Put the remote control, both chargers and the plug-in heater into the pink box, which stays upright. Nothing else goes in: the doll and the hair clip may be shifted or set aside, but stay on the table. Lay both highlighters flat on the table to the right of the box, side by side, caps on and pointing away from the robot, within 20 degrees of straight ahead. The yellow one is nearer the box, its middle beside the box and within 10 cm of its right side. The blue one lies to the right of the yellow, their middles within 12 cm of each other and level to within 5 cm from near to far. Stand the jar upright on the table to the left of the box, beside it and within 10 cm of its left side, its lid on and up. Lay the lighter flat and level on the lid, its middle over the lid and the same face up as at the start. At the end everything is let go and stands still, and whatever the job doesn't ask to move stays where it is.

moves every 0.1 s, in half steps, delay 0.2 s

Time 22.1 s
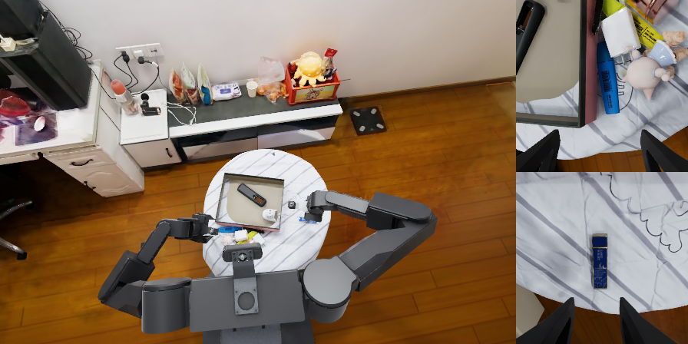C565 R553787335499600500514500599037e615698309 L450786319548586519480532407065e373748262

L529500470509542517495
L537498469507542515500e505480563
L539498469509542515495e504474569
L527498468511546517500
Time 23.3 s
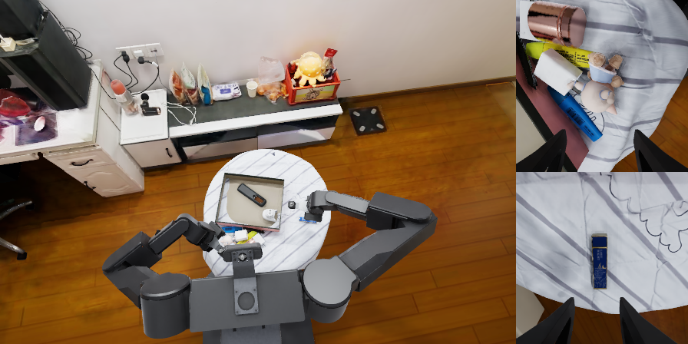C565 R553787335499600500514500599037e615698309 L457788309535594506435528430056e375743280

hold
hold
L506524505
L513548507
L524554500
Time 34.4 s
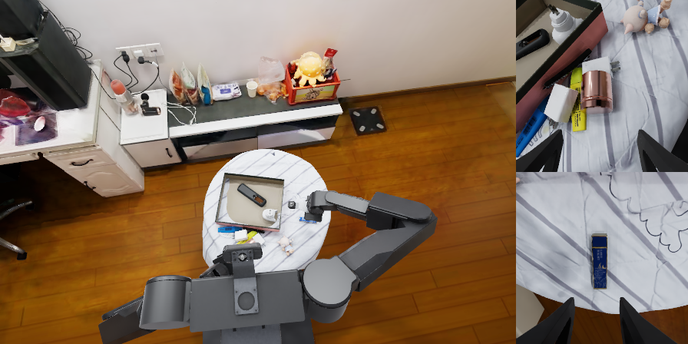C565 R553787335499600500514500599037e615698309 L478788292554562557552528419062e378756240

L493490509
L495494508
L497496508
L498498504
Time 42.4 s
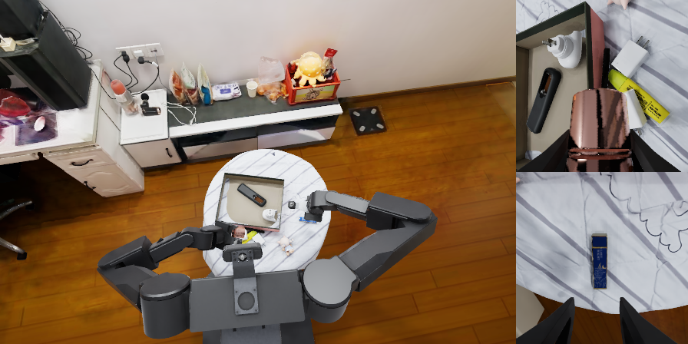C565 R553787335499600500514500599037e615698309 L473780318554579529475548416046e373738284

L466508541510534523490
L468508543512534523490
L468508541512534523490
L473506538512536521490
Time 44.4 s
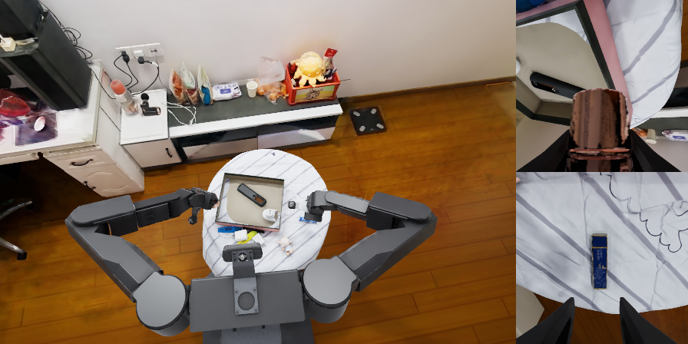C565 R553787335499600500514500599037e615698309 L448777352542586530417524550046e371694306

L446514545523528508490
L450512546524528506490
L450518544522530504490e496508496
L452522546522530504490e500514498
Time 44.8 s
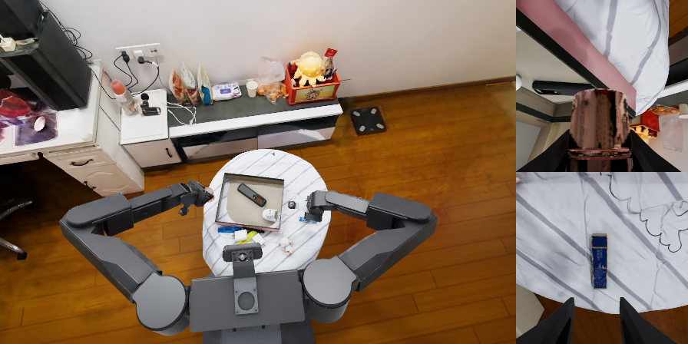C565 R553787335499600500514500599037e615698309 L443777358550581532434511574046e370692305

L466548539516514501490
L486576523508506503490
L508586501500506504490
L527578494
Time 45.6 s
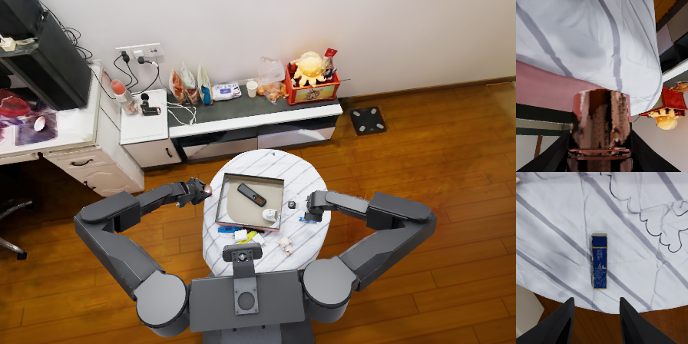C565 R553787335499600500514500599037e615698309 L441791365555576534448499586046e375701309

L513550493
L513552491
L509552493
L507550493
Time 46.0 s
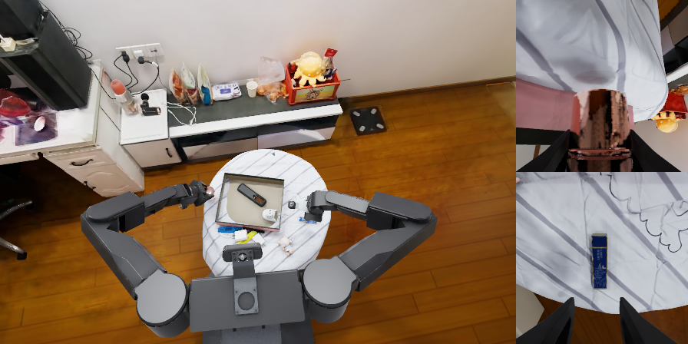C565 R553787335499600500514500599037e615698309 L443797365555576534448499585046e377705311

L503538492
L501526492
L501520494
L501518494
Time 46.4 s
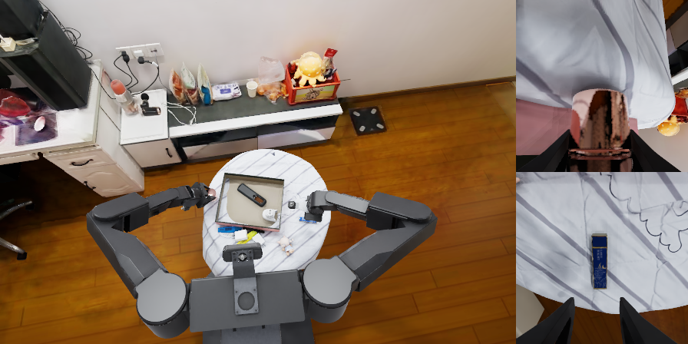C565 R553787335499600500514500599037e615698309 L444800365555576534448499585046e379707312

L501518494
L501520494
L503516494
L503510494
hold
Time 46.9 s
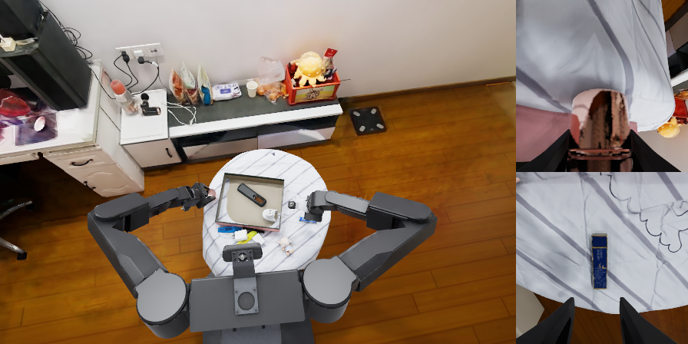C565 R553787335499600500514500599037e615698309 L444802364554577533448500586046e379707312

hold
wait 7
L500502498498500500520
L500502498498500500520
L500502500500498500519
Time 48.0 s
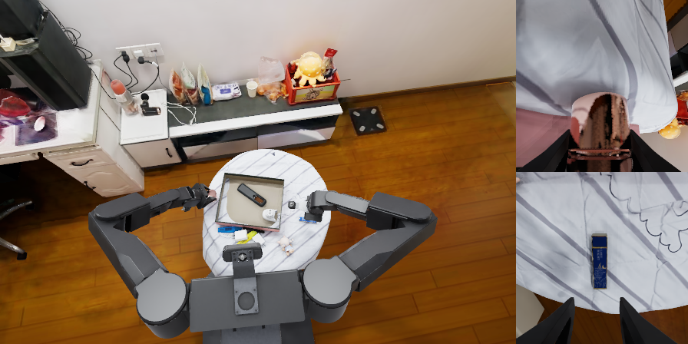C565 R553787335499600500514500599037e615698309 L444802364554577533448499586046e379708313

L500496502
L502492504
L502492504
L502492504
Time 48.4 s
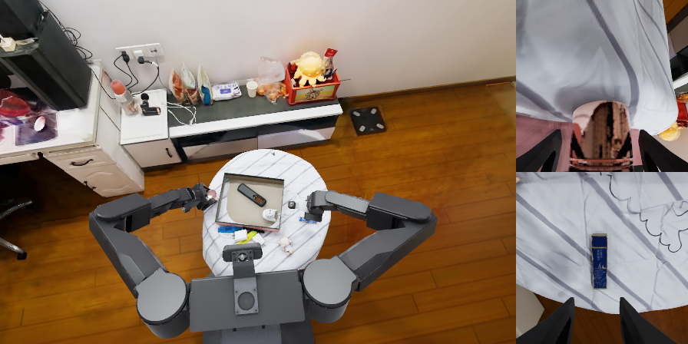C565 R553787335499600500514500599037e615698309 L444803364554578533448500585064e380708313

L500492504
L500494502
hold
hold
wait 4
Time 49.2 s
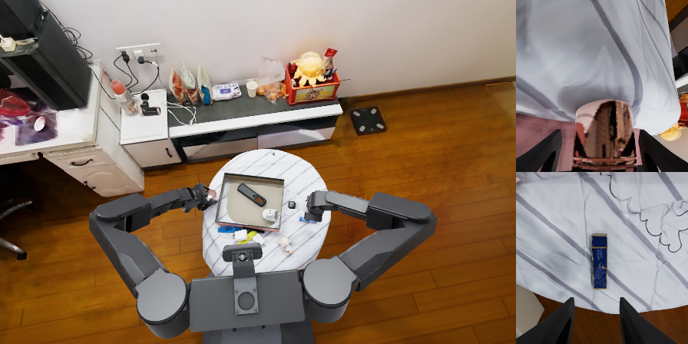C565 R553787335499600500514500599037e616698308 L444803363554577533448500586064e379708312

R508508501503498514500 L490484497
R518516500504498528500 L479468490
R540532502504506522500 L465452485
R542544502502508518500 L457446484
R518544496499502510500 L443436481
R512536499 L431426480
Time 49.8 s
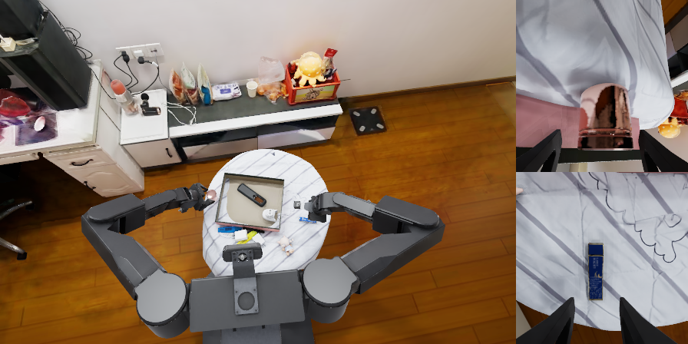C565 R554790335478597504512499599037e618697304 L439796361554578533448499585064e374703308

R504532500 L399444487
R496532498 L378470491
R492534497 L370494493
R494536495 L359498500499494506500e470488449
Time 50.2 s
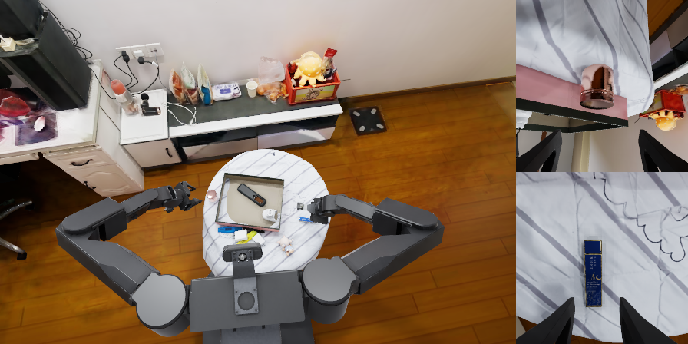C565 R556795336478597505514498599037e618699304 L426784356557576531451501587064e365694298

R499538494 L375498503499492506500e476492458
R499538492 L395494511504490502500
R497536494 L440506499
R497536492 L468508501500494504500
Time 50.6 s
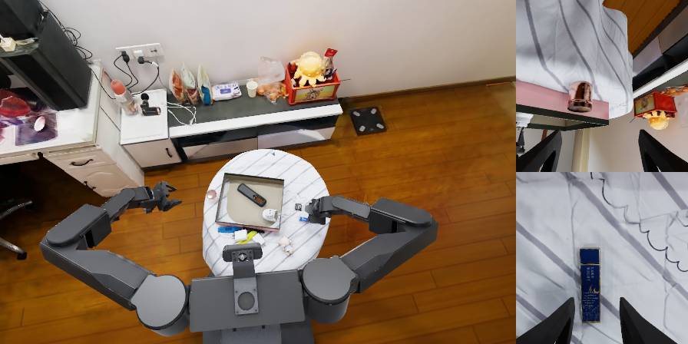C565 R554801337478597505514498599037e616703307 L405782356556576532450500587064e361692291

R497536494 L484506499
R497536494 L488506499
R499526494 L488506497
R501516492e498516498 L488506497
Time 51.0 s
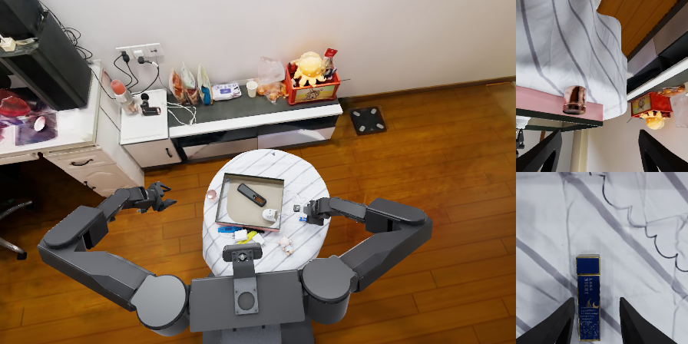C565 R553805337478597505514498599037e614706308 L403782356556576533449500586064e360692290

R503510492e501512494 L488506497
R503510494 L488506497
R504506500 L492506497
R504506500 L496504498
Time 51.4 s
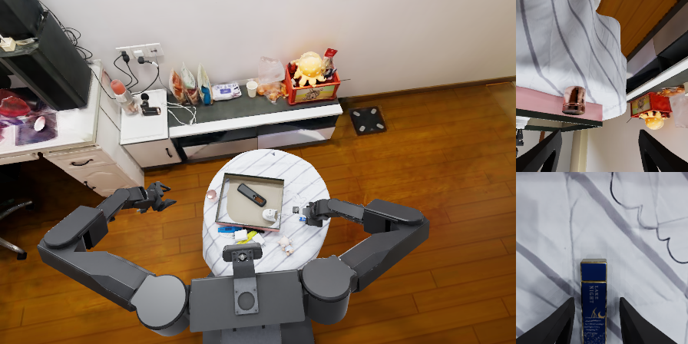C565 R553807336478597504513499599037e614707308 L402782356555577533449500586064e360692290

R500504498
hold
hold
hold
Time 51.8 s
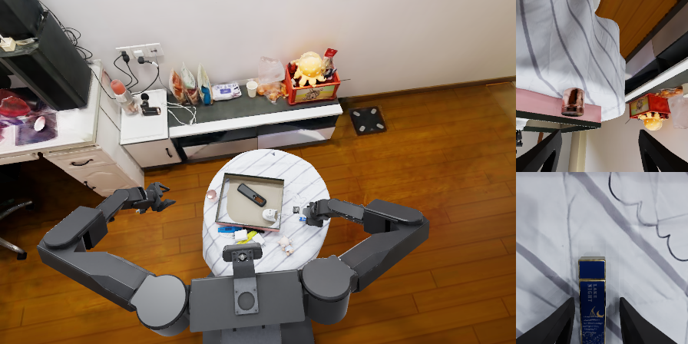C565 R553807336478598504514499599037e614707308 L402783356555577533448500586064e360692289

hold
R498500500500500500463
R498500500500500500463
R500500500500500500478
R500500500500500500481
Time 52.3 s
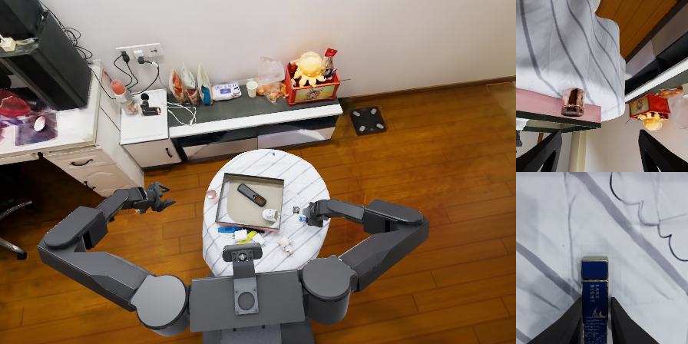C565 R553807336478598504514499599019e614707308 L402783356555577533448500586064e360692289

R500500500500500500481
R500500500500500500481
R500476500
R500452500
R496418500
R501392508
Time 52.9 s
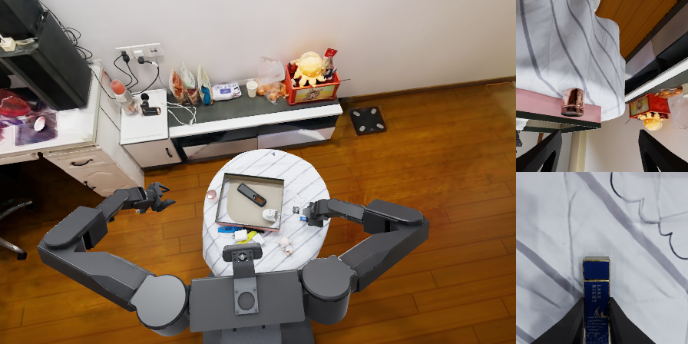C565 R553806334480598501513501599019e615706307 L402783356555577533448500586064e360692289

R499398512
R495418506
R496454498
R500476500
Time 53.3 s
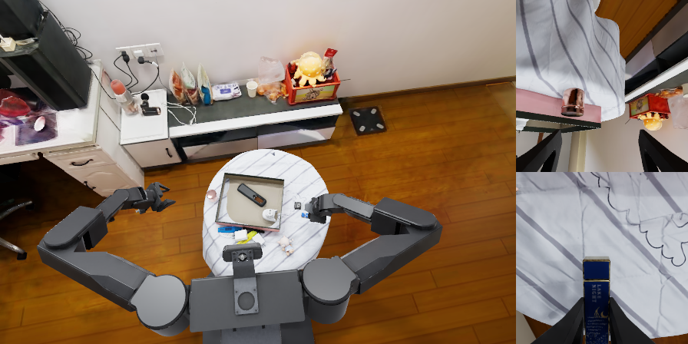C565 R553790335480598502513501599019e618699304 L402783356555577533448500586064e360692289

R502490500
R502490500
R502490500
R502492502
R502494500
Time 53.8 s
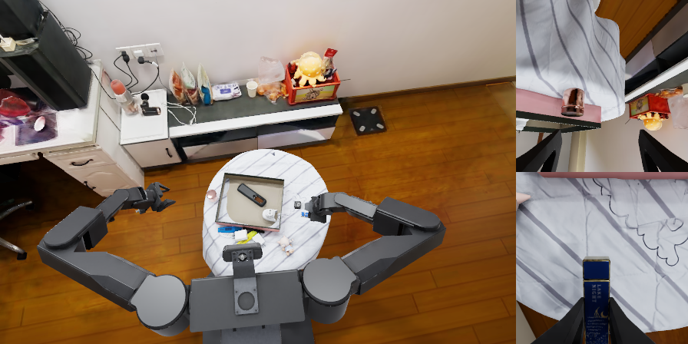C565 R553787335479598503513500599019e619697303 L402783356555577533448500586064e360692289

hold
hold
hold
hold
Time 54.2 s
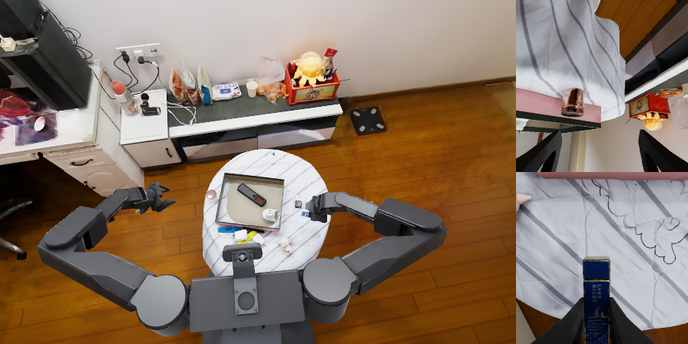C565 R553787335479598503513500599019e619697303 L402783356555577533448500586064e360692289

R459498510500512500490
R416496521500522500490
R366494522500518504490
R344494520499520506490
R352496517497522506490
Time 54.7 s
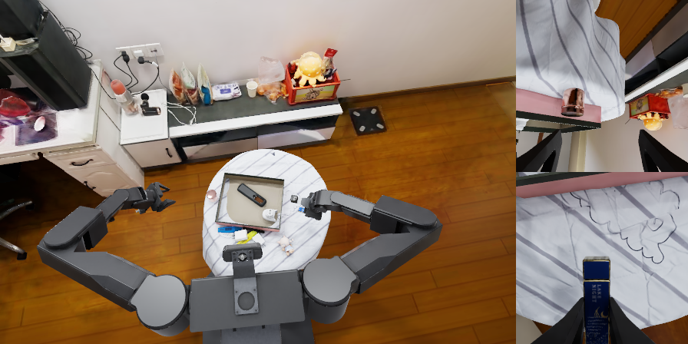C565 R543785341482598508530498595019e614701309 L402783356555577533448500586064e360692289

R356500511495524506490e412582569
R358498518498524504490e400584563
R354500517499524506490
R359500526502526502490
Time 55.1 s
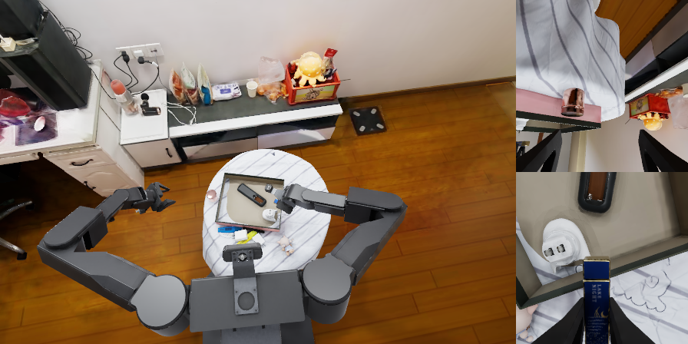C565 R516783346482598511549499587019e597712324 L402783356555577533448500586064e360692289

R363500530500530502490
R361502530500530502490
R363502530500530502490
R365502530500530500490
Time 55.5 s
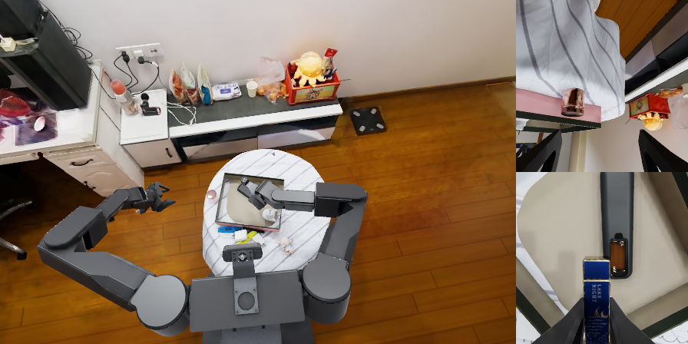C565 R490781352484598515567499574019e573722335 L402783356555577533448500586064e360692289

R366500536500530500490e347502527
R364500536500532500490e344492518
R368492543502532498490
R370496539502532498490
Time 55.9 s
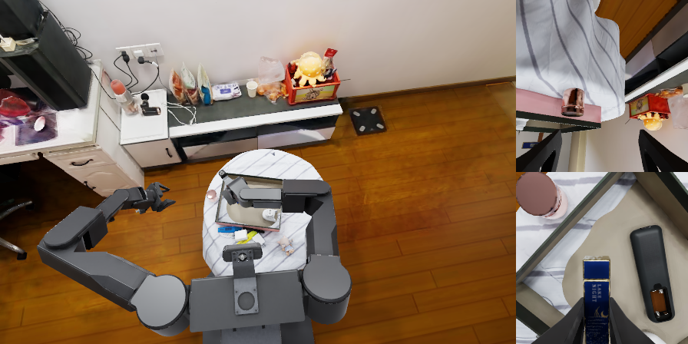C565 R465781356487598516582502558019e544726340 L402783356555577533448500586064e360692289

R376502535500534498490
R415514529500526498490
R452524520500518498490
R493536511498510498490
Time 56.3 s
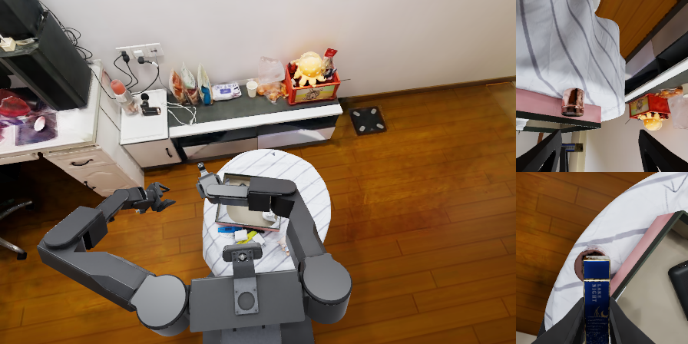C565 R440780362490597520591501542019e520724339 L402783356555577533448500586064e360692289

R509540507496506498490e495510493
R509542491e501514494
R510540495
R512542497
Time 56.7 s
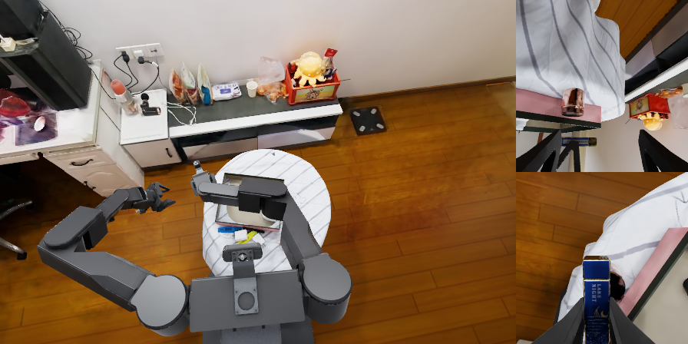C565 R439784364490597520592501539019e514724337 L402783356555577533448500586064e360692289

R516548495
R516544495
R514542495
R510530497
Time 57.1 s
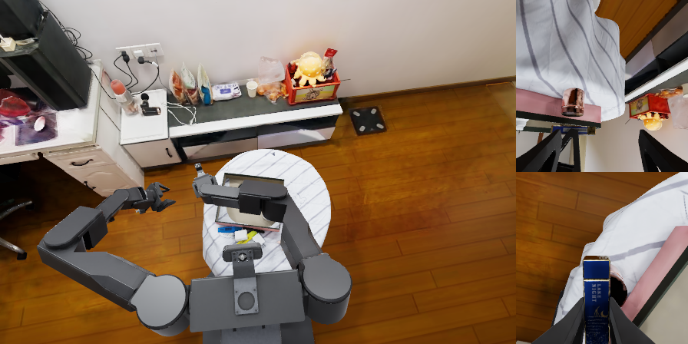C565 R440789364490597520592502539019e514727336 L402783356555577533448500586064e360692289

R508522497
R506514499
R506514499
R504514498
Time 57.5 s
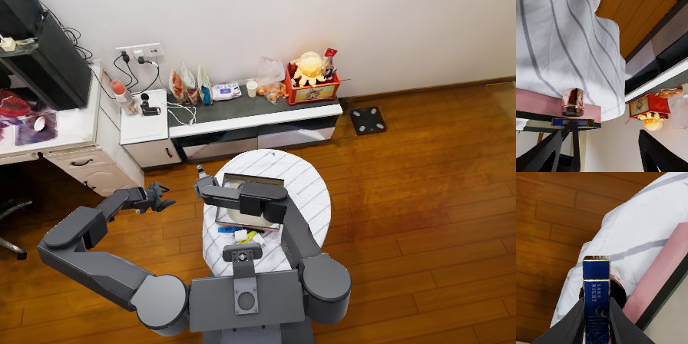C565 R441791364490598520592501539019e514728335 L402783356555577533448500586064e360692289

R506514499
R504510496
R500506496
hold
hold
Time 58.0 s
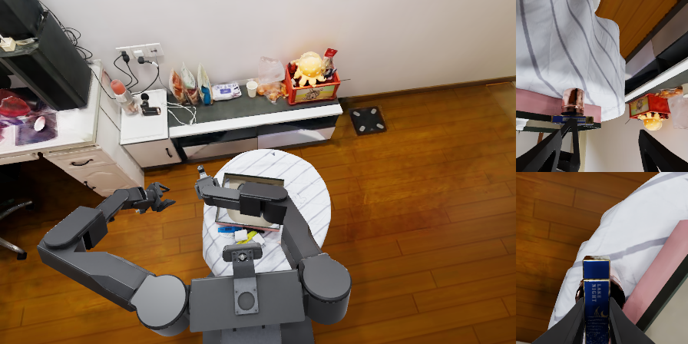C565 R442793364491598519592501538019e514729335 L402783356555577533448500586064e360692289

hold
R500502498
R500504498
R502506498
R502506498
R502504500
R502504500
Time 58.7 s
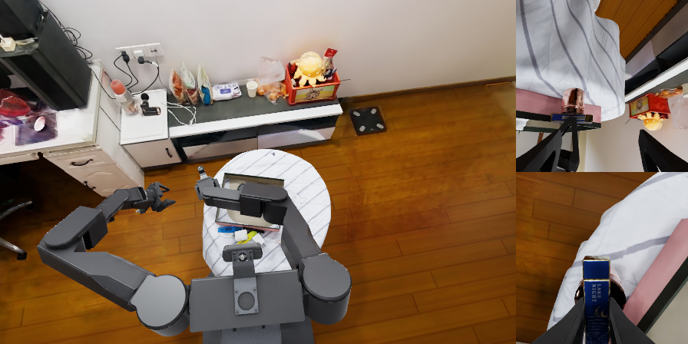C565 R442794364491598520592501538019e514730335 L402783356555577533448500586064e360692289

R504504500
R504504500
R504504500500502500517
R504504500500502500517
R502504498500500500516
hold
R502496504
R500496502
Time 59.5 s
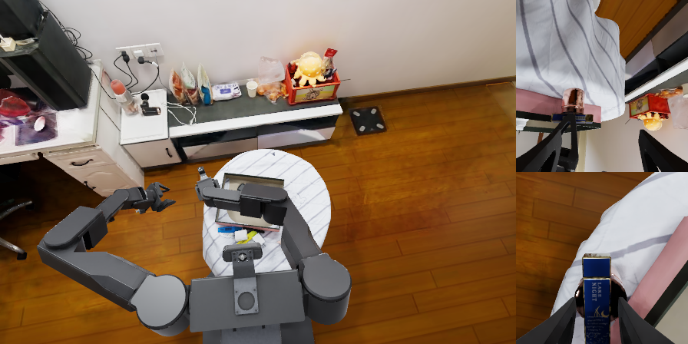C565 R442795363491598519592501538035e515730335 L402783356555577533448500586064e360692289

R500496502
R498496502
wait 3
R499476494
R497454488
R497426486
R501406488504496502500
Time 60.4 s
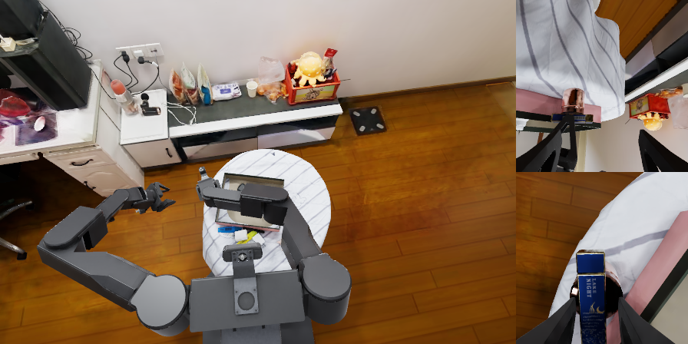C565 R443793361493598518593500537035e516728336 L402783356555577533448500586064e360692289

R538428457508490505500
R571460426512484505500
R595496396508478503508
R593512384508476503508
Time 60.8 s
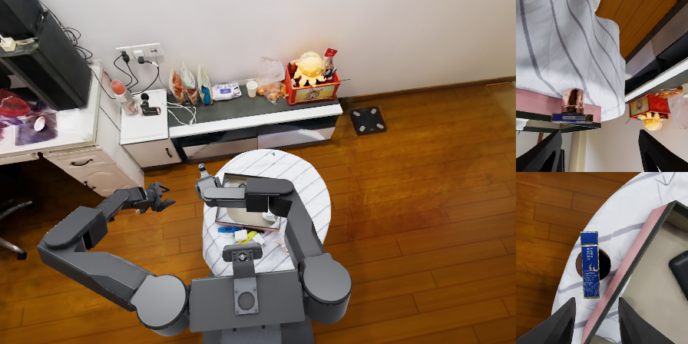C565 R451778357491597524593499538035e524723340 L402783356555577533448500586064e360692289

R587518377506476505509
R591518378506476505505
R597516382506478505507
R597516382504478502505
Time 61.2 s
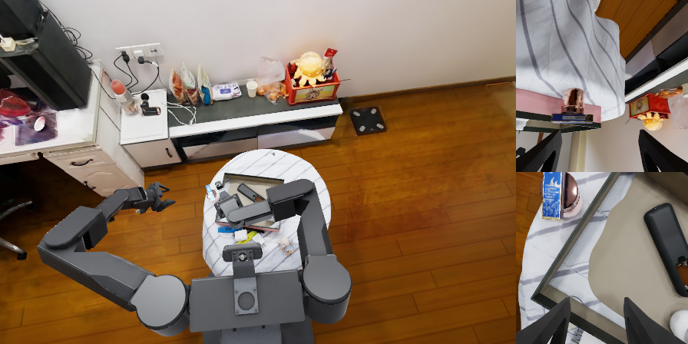C565 R470781338487594532588496548046e541727340 L402783356555577533448500586064e360692289

R597516382504478502507
R599518380504478502505
R601534384494484495506
R589528403496486496500
